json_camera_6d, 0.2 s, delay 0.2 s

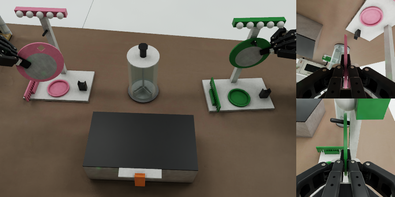R 370 -153 808, -91 29 30, -5 -80 60, 6. L -349 -101 719, 60 41 69, -38 -61 70, 6. Camera 733, 1 -59 -81
{"right": {"position": [0.370, -0.153, 0.808], "rotation": [-0.411, -0.531, -0.741, -0.052, -0.798, 0.600], "gripper": 0.006}, "left": {"position": [-0.349, -0.101, 0.719], "rotation": [-0.701, 0.680, 0.214, -0.380, -0.610, 0.696], "gripper": 0.006}}

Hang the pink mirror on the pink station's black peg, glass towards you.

{"right": {"position": [0.370, -0.153, 0.808], "rotation": [-0.411, -0.531, -0.741, -0.051, -0.798, 0.601], "gripper": 0.000}, "left": {"position": [-0.375, -0.123, 0.748], "rotation": [-0.806, 0.547, 0.227, -0.341, -0.742, 0.577], "gripper": 0.000}}
